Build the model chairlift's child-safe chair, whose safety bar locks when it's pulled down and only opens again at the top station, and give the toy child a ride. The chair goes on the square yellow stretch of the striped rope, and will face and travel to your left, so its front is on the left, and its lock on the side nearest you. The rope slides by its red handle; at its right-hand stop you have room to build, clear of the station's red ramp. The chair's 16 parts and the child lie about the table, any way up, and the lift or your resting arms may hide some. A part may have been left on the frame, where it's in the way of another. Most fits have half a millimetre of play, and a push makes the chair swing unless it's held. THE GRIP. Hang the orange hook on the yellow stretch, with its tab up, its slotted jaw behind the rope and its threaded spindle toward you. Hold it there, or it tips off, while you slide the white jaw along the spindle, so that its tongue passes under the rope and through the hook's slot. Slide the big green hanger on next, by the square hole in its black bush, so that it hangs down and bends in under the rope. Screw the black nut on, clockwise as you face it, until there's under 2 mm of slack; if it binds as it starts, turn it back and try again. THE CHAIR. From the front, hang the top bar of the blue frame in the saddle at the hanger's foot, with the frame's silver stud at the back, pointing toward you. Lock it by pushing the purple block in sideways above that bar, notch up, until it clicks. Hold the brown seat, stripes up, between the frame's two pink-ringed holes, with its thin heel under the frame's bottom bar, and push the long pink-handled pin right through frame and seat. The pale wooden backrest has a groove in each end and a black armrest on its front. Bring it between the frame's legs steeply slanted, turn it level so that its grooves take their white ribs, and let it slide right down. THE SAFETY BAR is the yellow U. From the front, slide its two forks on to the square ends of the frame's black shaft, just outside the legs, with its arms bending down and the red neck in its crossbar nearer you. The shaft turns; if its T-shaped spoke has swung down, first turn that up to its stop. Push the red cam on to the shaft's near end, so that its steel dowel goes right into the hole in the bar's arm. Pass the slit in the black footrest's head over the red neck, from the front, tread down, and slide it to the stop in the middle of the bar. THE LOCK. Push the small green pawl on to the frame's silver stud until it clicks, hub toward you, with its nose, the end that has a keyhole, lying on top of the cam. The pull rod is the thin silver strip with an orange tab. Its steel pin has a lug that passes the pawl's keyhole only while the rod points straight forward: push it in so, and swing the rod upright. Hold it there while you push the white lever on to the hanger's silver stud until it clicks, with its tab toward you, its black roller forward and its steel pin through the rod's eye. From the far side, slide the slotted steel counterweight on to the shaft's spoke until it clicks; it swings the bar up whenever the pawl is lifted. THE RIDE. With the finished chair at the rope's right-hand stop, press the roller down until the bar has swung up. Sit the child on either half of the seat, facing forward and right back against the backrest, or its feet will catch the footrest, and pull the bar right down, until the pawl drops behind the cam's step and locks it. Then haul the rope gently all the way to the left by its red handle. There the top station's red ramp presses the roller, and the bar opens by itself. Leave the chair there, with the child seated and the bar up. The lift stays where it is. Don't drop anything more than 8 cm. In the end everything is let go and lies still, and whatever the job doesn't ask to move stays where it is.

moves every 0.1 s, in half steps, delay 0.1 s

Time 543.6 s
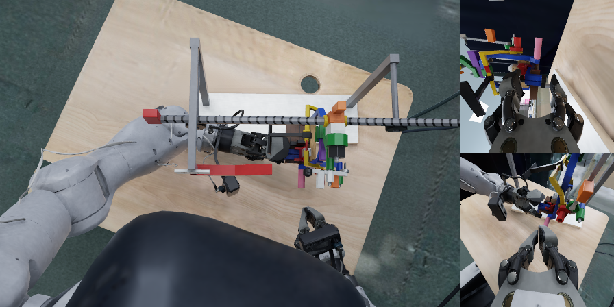C581 R537729261469532590595500532000e608653182 L532742289597499476499599490057e433686263

hold
hold
hold
hold
hold
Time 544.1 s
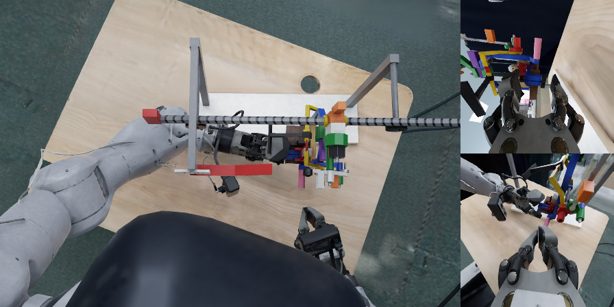C581 R537729261469532590595500532000e608653182 L532742289597499476499599490057e431687263

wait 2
L481500505
L461500510
L446488498500494500500
L445472479499490498500
L460478473
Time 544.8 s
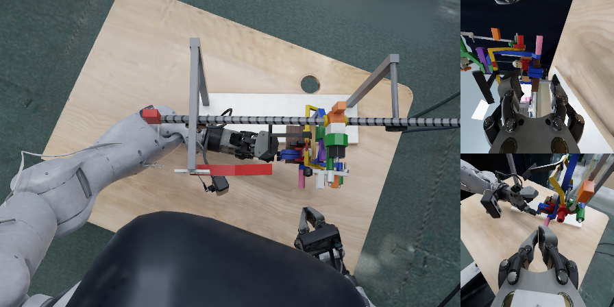C581 R537729261469532590595500532000e608653182 L523739289598499480499600490057e420687260

L466464451501488496500
L465438431502478493500
L461424405501478496483
L470416411503476495483
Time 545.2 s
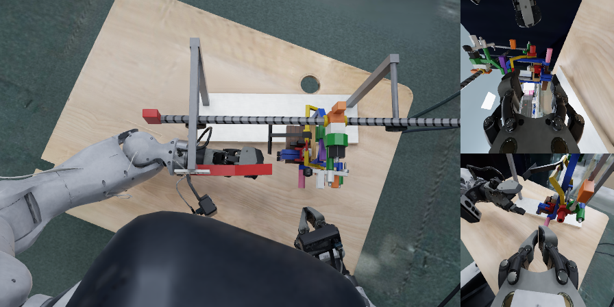C581 R537729261469532590595500532000e608653182 L516730277600497493502600492053e400686251

L511426456508476498478
L545452497508478506487
L556456523510480506492
L534468512504488501500
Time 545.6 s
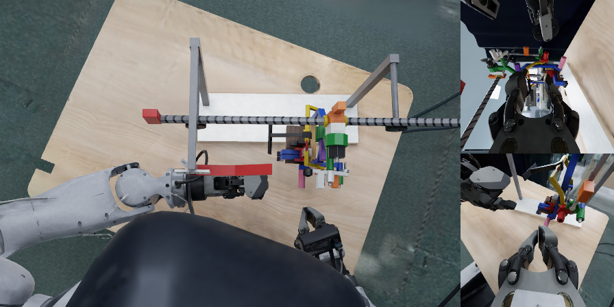C581 R537729261469532590595500532000e608653182 L522719273600500509500600498031e391684243

L528482513502490499500
L530492519502488501500
L532486520502490501500
L527486518502492499500e515504517
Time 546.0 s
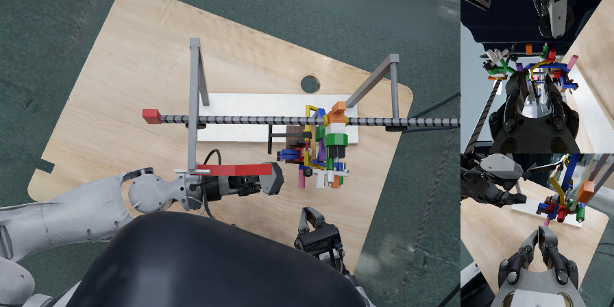C581 R537729261469532590595500532000e608653182 L528717276599501516499600499030e394686242

L521488515502494499500e512500522
L517494508501496502500
L513496509
L514492507500496500500
